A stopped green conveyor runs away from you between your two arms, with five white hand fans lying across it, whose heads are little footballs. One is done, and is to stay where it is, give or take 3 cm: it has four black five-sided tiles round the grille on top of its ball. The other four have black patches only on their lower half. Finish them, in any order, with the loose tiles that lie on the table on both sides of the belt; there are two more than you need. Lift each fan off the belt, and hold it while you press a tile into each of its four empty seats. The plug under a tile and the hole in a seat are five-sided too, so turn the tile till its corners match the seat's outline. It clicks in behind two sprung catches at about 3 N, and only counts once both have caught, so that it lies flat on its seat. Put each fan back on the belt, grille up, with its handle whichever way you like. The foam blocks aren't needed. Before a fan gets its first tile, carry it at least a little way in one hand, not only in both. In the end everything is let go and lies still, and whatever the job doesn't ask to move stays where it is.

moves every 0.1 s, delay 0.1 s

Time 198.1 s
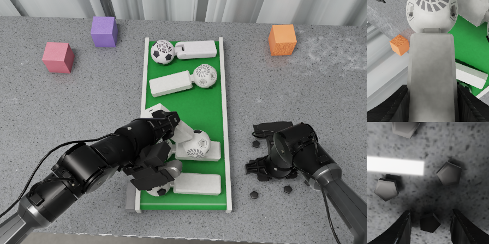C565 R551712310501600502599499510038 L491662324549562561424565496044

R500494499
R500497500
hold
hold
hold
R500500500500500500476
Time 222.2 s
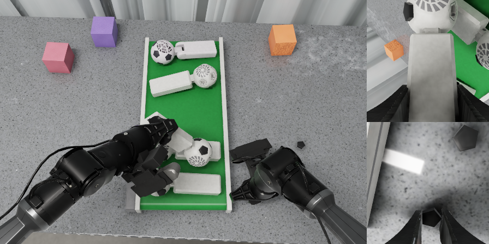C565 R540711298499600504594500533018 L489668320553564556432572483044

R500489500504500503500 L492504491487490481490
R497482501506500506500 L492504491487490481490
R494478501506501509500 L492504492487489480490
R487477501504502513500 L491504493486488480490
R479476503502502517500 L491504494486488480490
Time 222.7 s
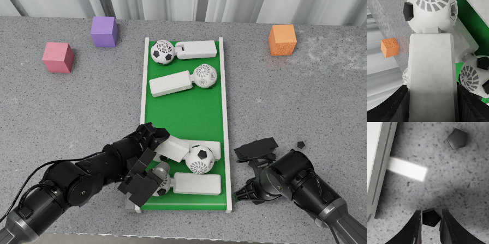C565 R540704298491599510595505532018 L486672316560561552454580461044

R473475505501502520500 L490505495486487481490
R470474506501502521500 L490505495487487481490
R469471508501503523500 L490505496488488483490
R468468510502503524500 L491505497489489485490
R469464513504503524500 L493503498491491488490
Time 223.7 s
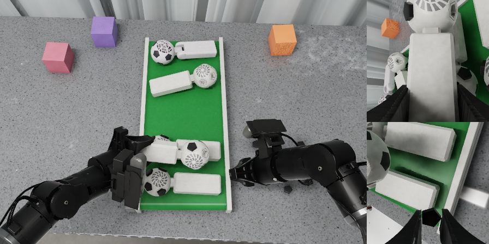C565 R524681304444582516582551526018 L481676314564554555488578438044

R480462514507503519500
R482466513506502517500
R483469513506502516500
R484471513505502514500
R481476512503501513500
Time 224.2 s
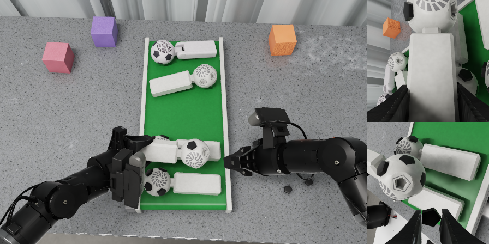C565 R520673307434572520574561528018 L481676314565553555490577437044

R480481512502500511500
R480485512501500510500
R480490511500500509500
R480493510499500508500
R480494509499499507500
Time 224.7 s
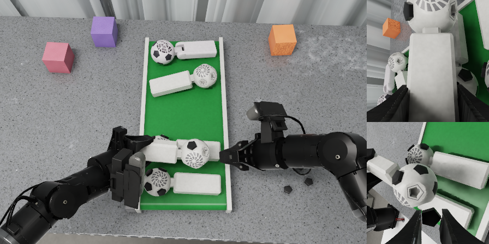C565 R518671308431570520572563529018 L481676314565553555490577437044

R480495509499499507500
R483493508500500507500
R485491507501500508500
R486489507501501508500
R486489506501501508500
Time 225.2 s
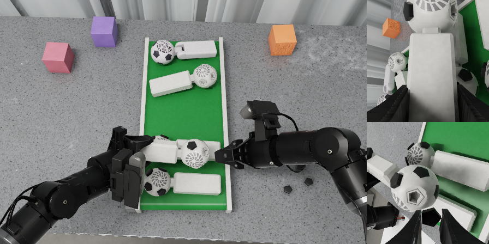C565 R516672309431570517571564529018 L481676314565553555490577437044

R487490506501501507500
R487490507501502507500
R489491506500501506500
R492493503500501505500
R496495501
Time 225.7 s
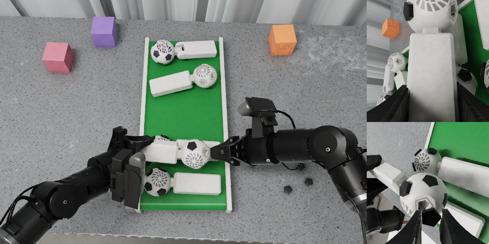C565 R513670310427566518568567528018 L481676314565553555490577437044

R498498500
hold
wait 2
R499501499
R497502499499499500500
R496503499
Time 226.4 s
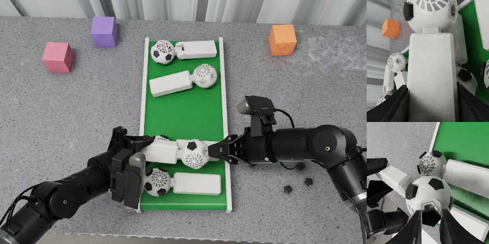C565 R512670310426565519567568529018 L481676314565553555490577437044

R496504500498498499500
R496504501
R497503501
R498502500
hold
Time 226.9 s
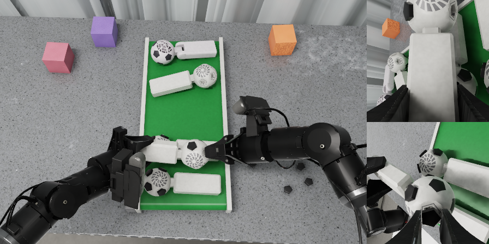C565 R511671310426566516567568529018 L481676314565553555490577437044

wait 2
R499500500
R499500500
R499501500
R500501501499500500500
hold
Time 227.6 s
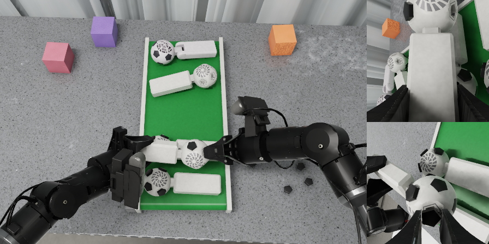C565 R510671310426566516567568529018 L481676314565553555490577437044

R500501500
R499501499
R498501499
R498502500499499499500
R497503500
R496504500498499499500
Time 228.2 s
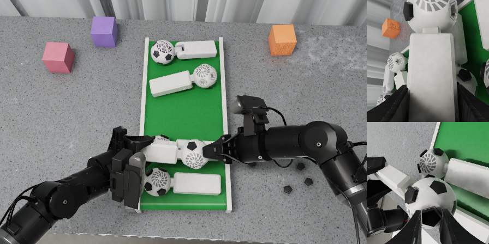C565 R510672311427566515567568529018 L481676314565553555490577437044

R496505499
R496504499498499500500
R496504499498498500500
R497503499
R497502499 L501498500
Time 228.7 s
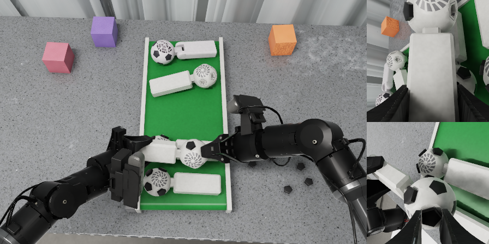C565 R509673311427567514568568529018 L480676314564554555490577436044

R498502498 L501498500
R498502498 L501498500
R498502498 L501498500
R498502498 L502498500
R498502498 L501498500
R498502498
R500500498499500500514
R502498498500501500500
R504497498500501500506
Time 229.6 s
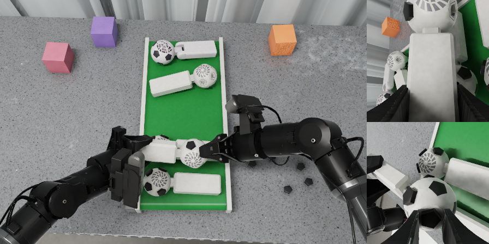C565 R509673311427567513567568529030 L480676314564553555490577437044

R505496497501502501500
R507493497
R509492496502503501500
R508493497502503501500
R507494497 L499502500
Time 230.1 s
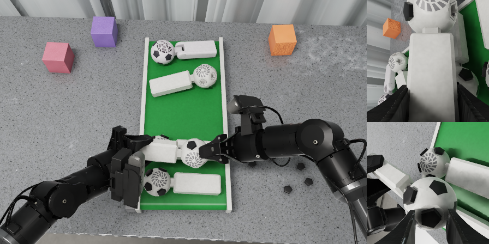C565 R509672310426566514567568529030 L481675314565553555490577437044

R506496499 L499503500
R506496500 L499503500
R505496499 L499502500
R505496499 L499502500
R504497499 L499502500
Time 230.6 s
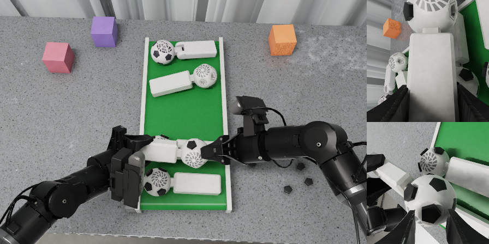C565 R510671310426566515567568529030 L481675314565553555490577437044

R503499500 L499502500
L499502500
hold
hold
hold
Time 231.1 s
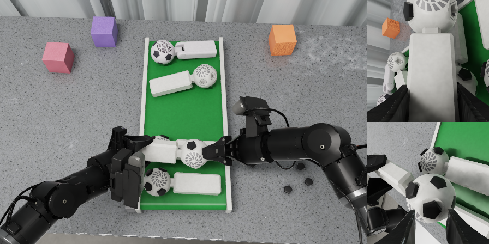C565 R511671310426566516567568528030 L481676314565553555490577437044

hold
R499500500500499500477
R498501499500499500477
R497502500500499499489
R497502500
R495504500499498499500
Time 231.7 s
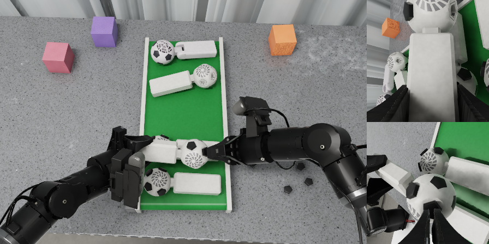C565 R511671310426566516567568528002 L480676314565553555490577437044

R493506501498498499500
R492507502498497499500
R492507503498497499500
R494505502
R495503501
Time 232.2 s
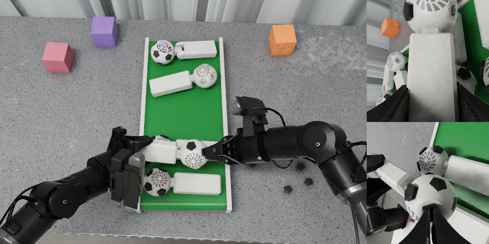C565 R510672310427566514567569528002 L480676314564554555490577437044

R495503500 L501498501
R495503500
R495503500
R495502500
R496502500
R497502499 L501499500
R497502498 L502499499
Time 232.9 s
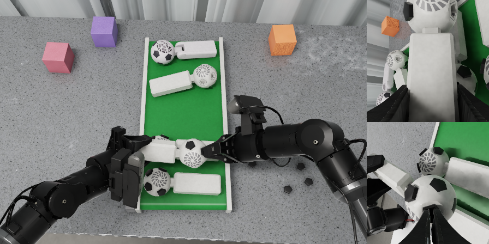C565 R509672311427567514567568528002 L480676314564554555490577437044

R498502498 L502499499
R498501498 L502498499
R498501498 L502498499
R498501498 L502498499
R504495498501501501500 L502498499
R510489497503503501500 L502498499
R520480496506506502500 L502498499
R528473496509509503500 L502498499
R530482500507509500535
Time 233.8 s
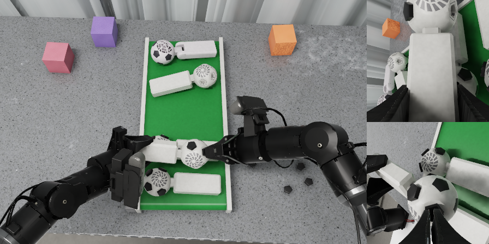C565 R512668310426565519567568530002 L481675314565553555490577437044

R528494504505508496535 L498503501
R525514510500507489522 L498503501
R525528515496506484500 L498502501
R519523513496505488500 L498502501
R519526516496504486500 L498502501
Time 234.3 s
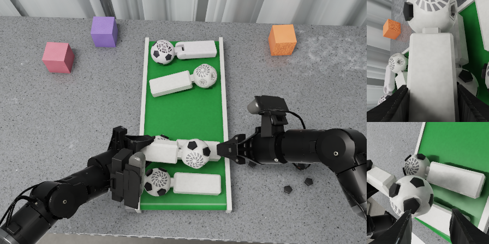C565 R520672313436573524576559526037 L481675314565553555490577437044

R522528518496504484500 L499502500
R521526517496504485500 L499502500
R525529517496505483500 L499502500
R527530518496504481500 L499502500
R526525517498504483500
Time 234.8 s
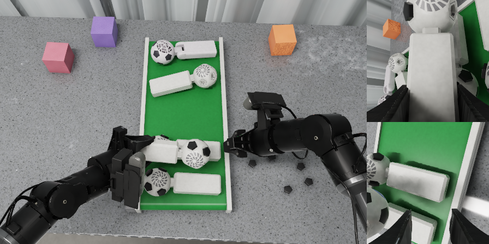C565 R526684319452585519587545521037 L481675314565553554490577437044

R529525518498504482500
R532526519498504480500
R529521516499504482500
R533521517499504480500
R535520518500504479500
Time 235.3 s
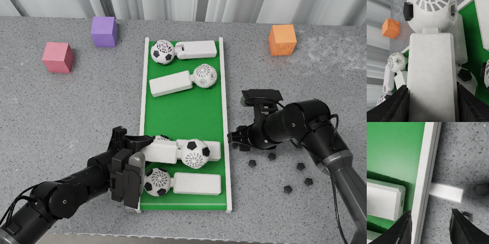C565 R533695325471594515595526517037 L481676314565553555490577437044

R532515516500503481500
R532515514500503482500
R530513512500503484500
R528510510501502486500
R524509507500502488500
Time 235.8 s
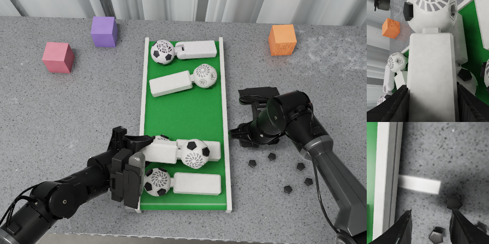C565 R539704330489599512598510515037 L481676314565553555490577437044

R521507505500502490500
R519506504499502492500
R518502503500501493500
R518497503502501493500
R518494502502501494500
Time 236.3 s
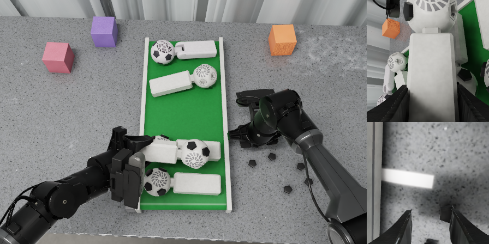C565 R539709330492599508599506515037 L481676314565553555490577437044

R518492503503501494500
R518492502503501494500
R517493502503501494500
R515493501502501495500
R511496500501501497500
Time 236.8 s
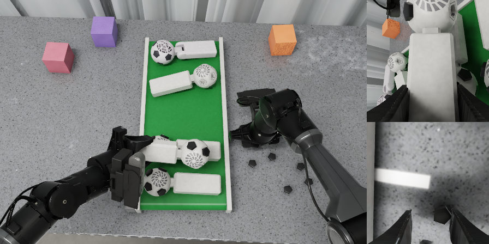C565 R542709331496600509599502515037 L481676314565553555490577437044

R507501500500501498500
R504503501
R503506500498500499500
R503509500497500498500
R503510500497500498500
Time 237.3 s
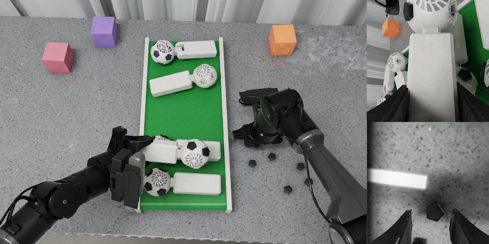C565 R543709331498600509599501514037 L481676314565553555490577437044

R503508500
R503505501
R502504501
R502504501
R502504500
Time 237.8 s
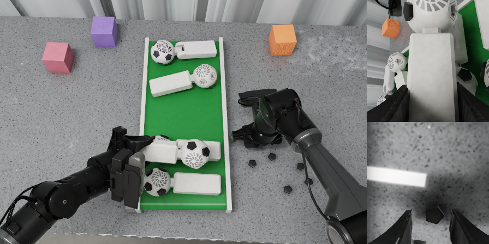C565 R543710331498600507599501514037 L481676314565553555490577437044

R502503500
R502502500
hold
hold
hold
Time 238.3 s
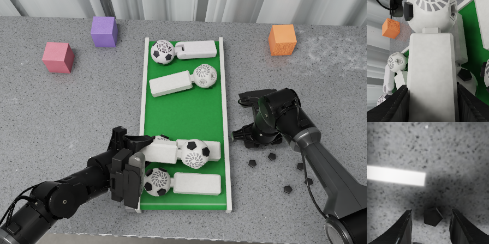C565 R544711331499600507599500514037 L481676314565553555490577437044

hold
R501501500500501500500
hold
R501502499500503500500
R501502499500503500500
R501502499
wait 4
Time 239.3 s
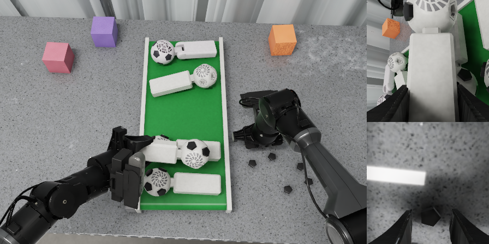C565 R544711330500600506599500512037 L481676314565553555490577437044

hold
hold
hold
R500499500500500500477
R499499500500500500477
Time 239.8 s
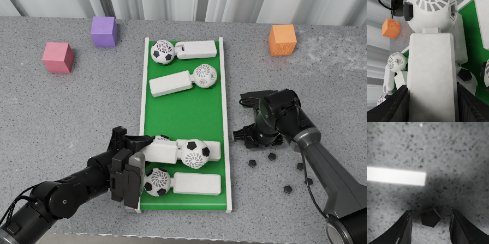C565 R544711331499600507599500511026 L481676314565553555490577437044

R500499500500500500487
hold
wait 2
R500499500500500500506 L502500499497499499490
L504500498495498497490
L507501495490497495490
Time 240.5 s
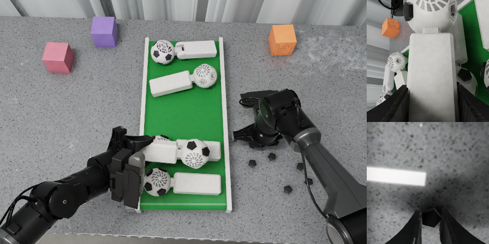C565 R544711331499600507599500511018 L480676314565554554492576435044

L510500494487496493490
L513500491483494492490
L514501491481493491490
L514502490479492491490
L514502491479491492490
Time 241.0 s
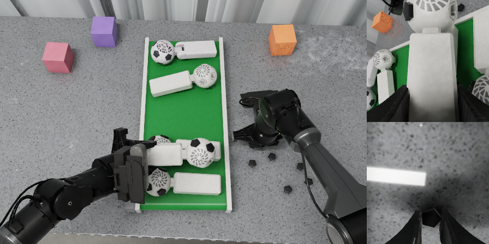C565 R544711331499600507599500511018 L484677310566558548508558419044

L513501491480490492490
L512501491481489493490
L511501491481489494490
L510500491481488494490
L510500492482487494490
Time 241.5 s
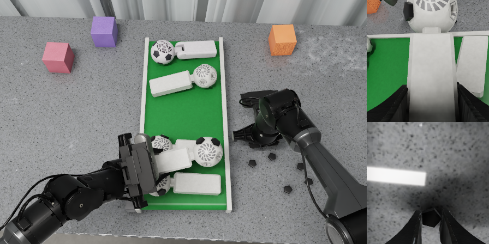C565 R544711331499600507599500511018 L488678306565564540528529409044

L509499492483487494490
L509499493484486495490
L508499493484486495490
L508499494485485496490
L507498494485485496490
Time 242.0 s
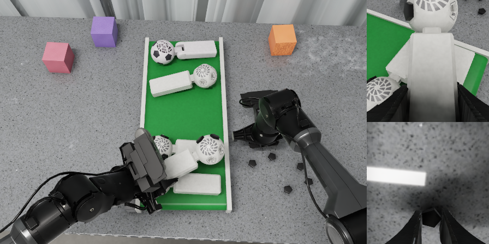C565 R544711331499600507599500511018 L492679302562570536550500413044

R499497500501500501500 L507497494486484496490
R499493500502500501500 L507497495487484496490
R499490500503500502500 L506496495488483496490
R499487500504500502500 L506496496489483496490
R496485499505500503500 L505495496489483496490
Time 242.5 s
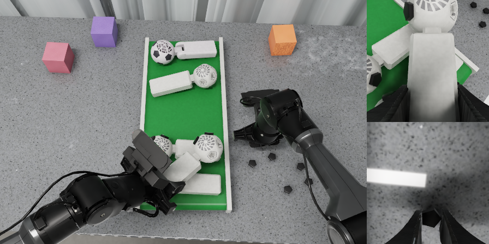C565 R544709331499600509599500511018 L494679298558574534570477432044

R493483498506500503500 L505495497490482496490
R490481496506500504500 L505495498491482496490
R487481495507500505500 L505495498491482496490
R484481493507499506500 L505494499492481496490
R482481492507499507500 L505493499492481496490
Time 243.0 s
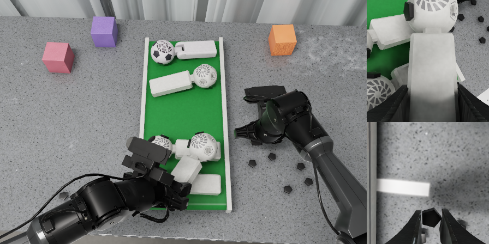C565 R543701330495598517599503511018 L497678295554576535583459461044

R478480491508499508500 L504493500494482496490
R476479491509499509500 L503493501496484496490
R475479490509499510500 L502494502499488498490
R474479490508499511500 L501494504501492499490
R474479491508499511500 L499495505503496501490
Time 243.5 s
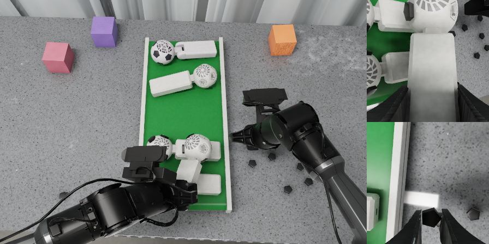C565 R536691325486595527599511512018 L499677293551577537585450487044

R473479492508499511500 L498496506505499502490
R473479492508499511500 L497496506506501503490
R473478491508499512500 L497496506506502503490
R473478492508499512500 L497496506506502503490
R472478493508499513500 L498497506506502503490
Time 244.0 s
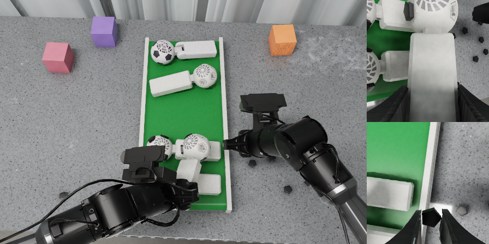C565 R529682319475590535597521515018 L499676293551577539586450488044

R472478494507499513500 L499498504504501502490
R471477493507499513500 L499499502503501502490
R473478494507498513500
R474478495507498513500
R475479497506498512500
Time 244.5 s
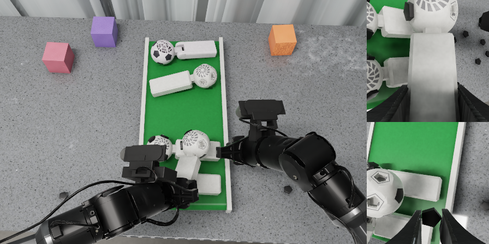C565 R523674314464584541593531518018 L499676294550577541586452485044

R475481497505499512500
R476483498505498511500
R476483500505498511500
R477487502504498509500
R478490504503499508500
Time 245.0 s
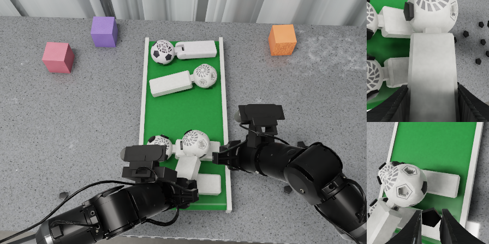C565 R519669310457580542590538520018 L499676294549577541587452485044

R478491506503499508500
R478492507503499508500
R478495509502499507500
R479498510502499505500
R481499511502499505500
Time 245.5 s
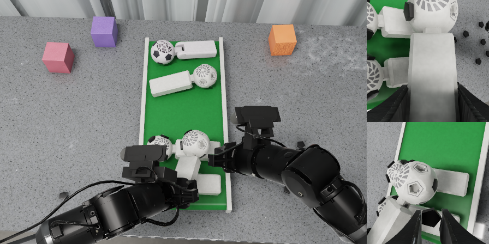C565 R516669309455579541589540521018 L499676294549577541587452485044

R481501512501499504500
R481502512501499504500
R481502511502499504500
R483500510502499504500
R484498510502499505500
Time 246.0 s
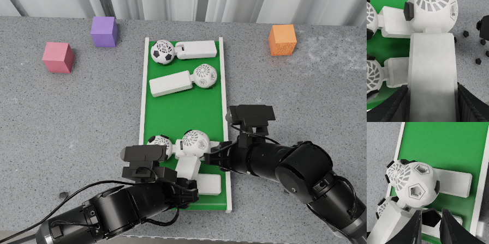C565 R515670310456580540590539520018 L499676294549577541587452485044

R485498509502500505500
R485497509503499505500
R485497509503499505500
R487497508502500504500
R491498505502500503500
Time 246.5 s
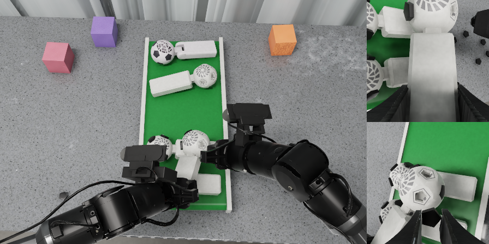C565 R512670312454579541589541521018 L499676294549577541587452485044

R495498503
R498498501
hold
hold
hold
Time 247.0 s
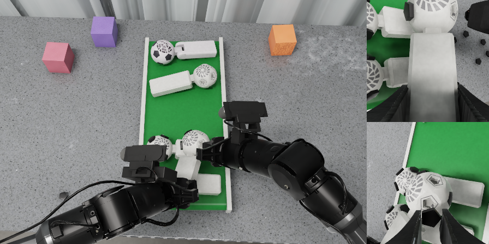C565 R511670313452577542588543521018 L499676294549577541587452485044

hold
R499500502500499499500
R497500504501498498500
R497501504
R498502503
R498502502500498499500
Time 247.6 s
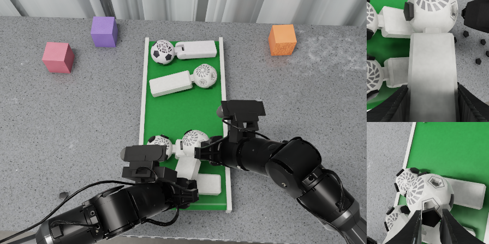C565 R510670313452578541588542522018 L499676294549577541587452485044

R497502503
R497502503500498498500
R497501502
R498500502
R499501501
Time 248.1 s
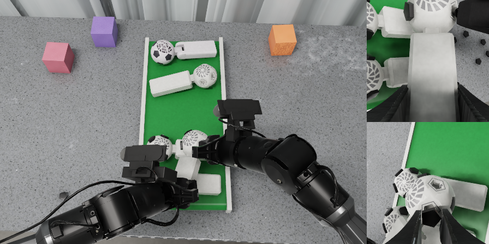C565 R509672314453579540588542522018 L499676294549577541587452485044

hold
R499500501500499499500
hold
R499500501
hold
R500499501
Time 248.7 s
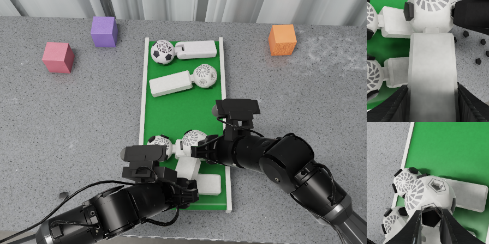C565 R508672314453579540588541522018 L499676294549577541587452485044

R500500501
hold
R500502500
hold
R499502500
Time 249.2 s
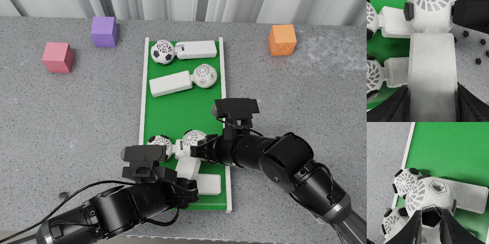C565 R508672315453579540588541523018 L499676294549577541587452485044

R499502501499500499500
R499503501
R499504501
R498505501498500499500
R497506502
R497507502
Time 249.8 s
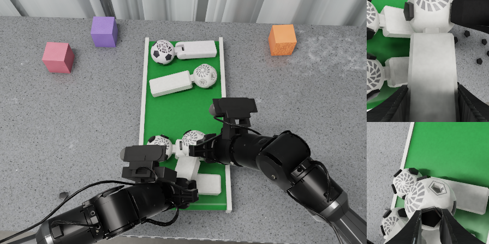C565 R508673315454580539589540523018 L498676294549577541587453486044

R497506502498500499500
R498505502 L502498500
R499504502 L502498500
R499504501 L502498500
R499504501 L502498500
